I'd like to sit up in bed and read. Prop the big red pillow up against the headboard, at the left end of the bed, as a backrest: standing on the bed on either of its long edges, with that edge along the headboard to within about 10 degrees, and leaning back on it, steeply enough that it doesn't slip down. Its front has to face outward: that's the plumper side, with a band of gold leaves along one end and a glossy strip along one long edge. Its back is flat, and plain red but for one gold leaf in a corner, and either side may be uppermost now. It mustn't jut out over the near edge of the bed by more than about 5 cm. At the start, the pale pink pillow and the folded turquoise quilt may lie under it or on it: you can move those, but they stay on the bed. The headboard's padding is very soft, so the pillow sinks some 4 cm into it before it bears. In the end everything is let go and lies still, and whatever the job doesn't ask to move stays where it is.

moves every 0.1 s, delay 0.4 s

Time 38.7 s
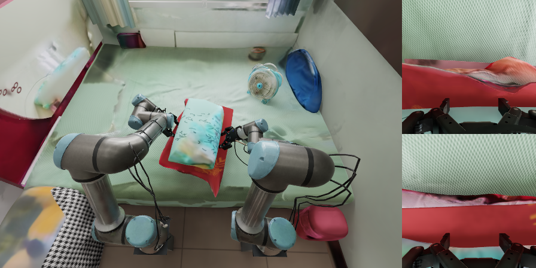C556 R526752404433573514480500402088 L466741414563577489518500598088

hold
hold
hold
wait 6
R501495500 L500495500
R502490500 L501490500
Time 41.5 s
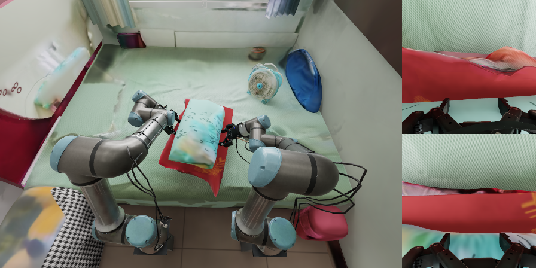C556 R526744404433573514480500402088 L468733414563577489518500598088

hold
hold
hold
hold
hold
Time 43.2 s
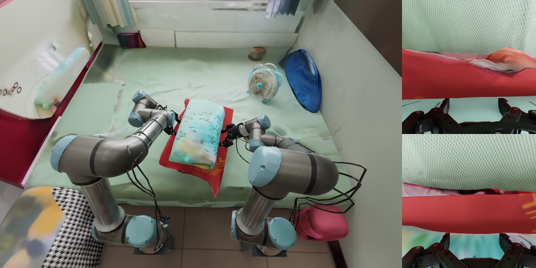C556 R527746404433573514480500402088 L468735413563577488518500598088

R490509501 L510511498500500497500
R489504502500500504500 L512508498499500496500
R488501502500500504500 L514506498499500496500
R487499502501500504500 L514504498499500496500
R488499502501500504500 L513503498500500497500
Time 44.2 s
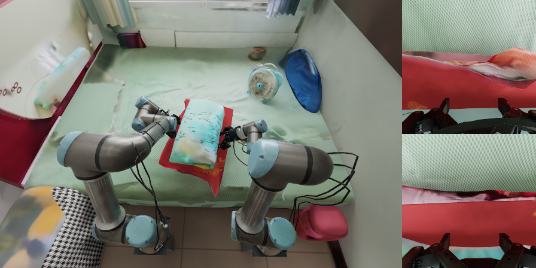C556 R523752405431570515479500402088 L472742413566574488517500598088

R496499499 L505499500
R496499499 L504499500
R496499499 L504499500
R496498499 L504499500
R496498499 L504499500
R496498499 L504499500
R496498499 L504499500
R496498499 L504499500
R496498499 L504499500
R496498499 L504499500
R496499499 L504499500
R498491499 L505491500
R499483500 L507483500
R501475500 L508475500
R502468502 L509468501
R503466502 L510467502
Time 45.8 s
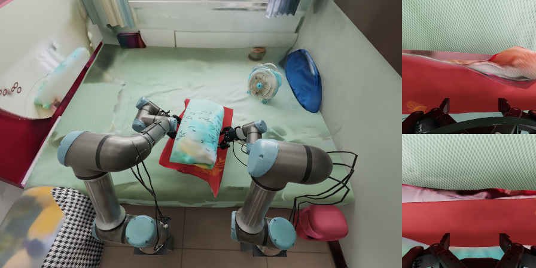C556 R522752405430570515479500402088 L473742413567574488517500599088

R503466502 L509467502
R502474501 L507474502
R501481501 L506481501
R500488501 L504488501
R499492501 L504492501
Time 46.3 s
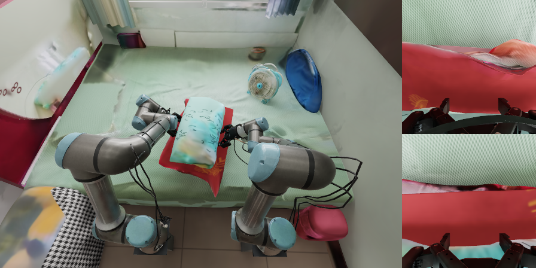C556 R523745405430570515479500402088 L475736413567574488517500598088

R499494501 L503494501
R499495501 L503495501
R499496501 L503496501
R498496501 L503496501
R498496501 L503496501
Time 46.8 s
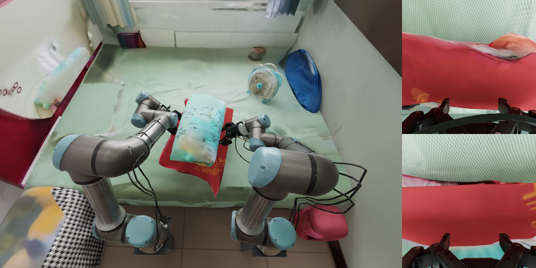C556 R524741405430570515479500402088 L475732413567574488518500598088

R498496501 L503496501
R498497501 L503497501
R498497501 L503497501
R498497501 L503497501
R498497501 L503497501
R498497501 L503497501
R498497501 L503497501
R503492502 L509492502
R507487503500501500500 L514488503500499499500
R512480504500502500500 L523482504500498499500
R515475505500503500500 L530477504501497499500
R515476505501503500500 L530477504501497499500
R514477505 L527478503
R509483504 L520483502
R505487503 L514488502
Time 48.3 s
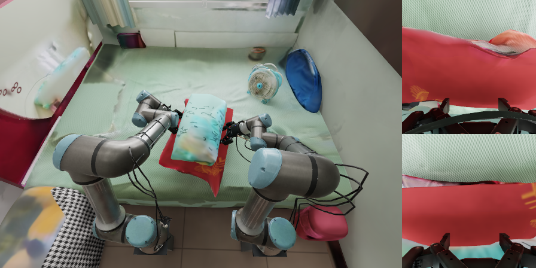C556 R526738406430570515478499402088 L478730413567574488516501599088

R502492502 L508492502
R500494501 L506494501
R499495501 L504496501
R499495501 L504496501
R499496501 L503496501
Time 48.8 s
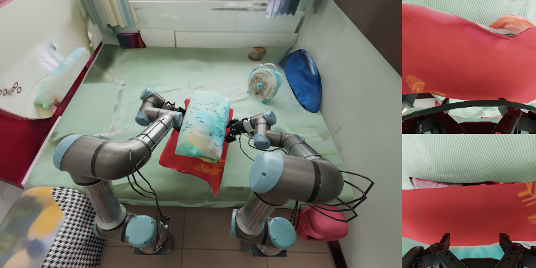C556 R530734406431570517476500403088 L484725414567573490514500599088

R499496501 L503496501
R499496501 L503497501
R499496501 L503497501
R498496501 L503497501
R498496501 L503497501
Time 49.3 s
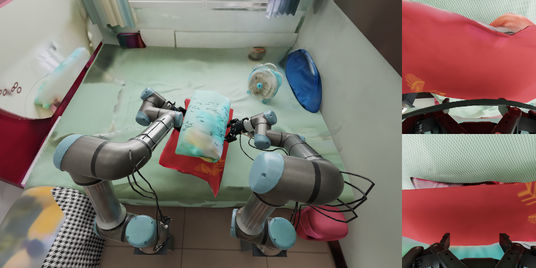C556 R530734406431570517476500403088 L484725414567573490514500599088

R498496501 L503497501
R498496501 L503497501
R498496501 L503497501
R498496501 L503497501
R505497502 L509498501
R512498503 L516499502
R523499505 L528500504
R533500506 L537502505
R545502508 L549505507
R554504509 L558506509
R565505511 L568508510
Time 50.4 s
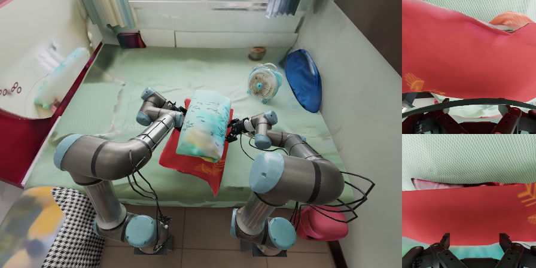C556 R532734407431570517476500403088 L486725414567573490514500599088

R572506511 L576509511500500501500
R577506512 L581510512
R580506512 L583511512
R582506513 L585512512501499501500
R583505513 L585513511
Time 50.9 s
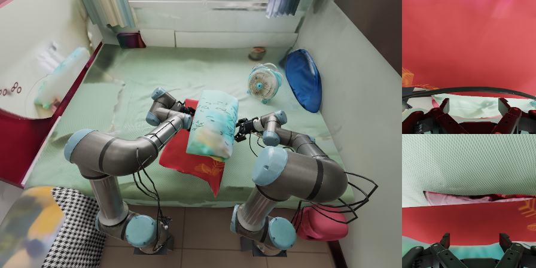C556 R548735409431570517476500403088 L502727416567573490514500599088

R583505513500499501500 L586513511501499501500
R583505513 L586513511
R583505513 L586513511500499502500
R583505513 L586513511
R583504513500498500500 L586514511500499502500
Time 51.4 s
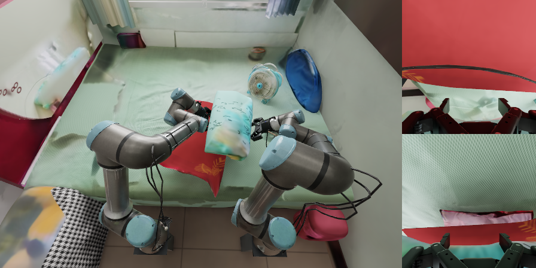C556 R572738412431570517476500403088 L526731419566574491513500599088

R583504512 L586514510
R582505512 L587514510501500502500
R582505512 L587513510
R582506512 L587513510501500502500
R582506513 L587512510
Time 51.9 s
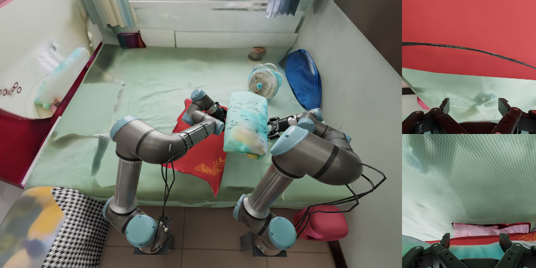C556 R598740416430570516477500403088 L551736422565576492512501599088

R581510513 L586515510
R579513513500499500500 L584518510
R573519512 L578523509500500501500
R568524512500499499500 L573527509
R561530511499499498500 L567532509
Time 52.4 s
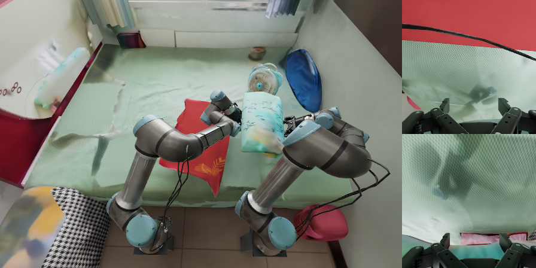C556 R623742419430570516478500402088 L576740425563577493511500599088

R556535511 L562536509
R551539511 L558539508
R548542511499500498500 L554541508
R541540509 L547540507
R535538508 L542538506
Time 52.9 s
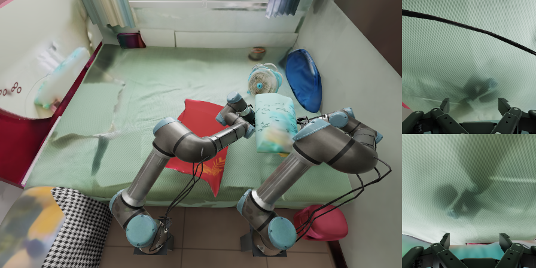C556 R645749422431571515479500402088 L597749428562578493511501599088

R527535507 L533534504
R520532505 L526530502
R512530504 L519528501
R507528503500499499500 L514526500
R504527502 L510526499
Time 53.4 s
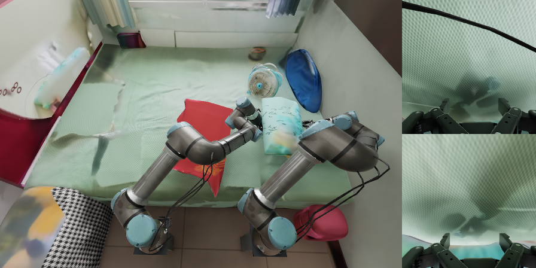C556 R658761424433573514479500402088 L611761431562578493511501599088

R501527501 L507525499
R499525501 L506523498
R498523501 L505520498
R497516500 L505513498
R497510500 L504508498
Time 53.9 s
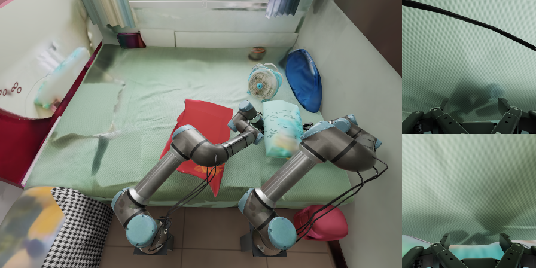C556 R662769425433573514479500402088 L614770432562578492511501599088

R497506500 L504503499
R497503501 L504500499
R497502501 L504499499
R497501501 L504498499
R497500501 L504497498
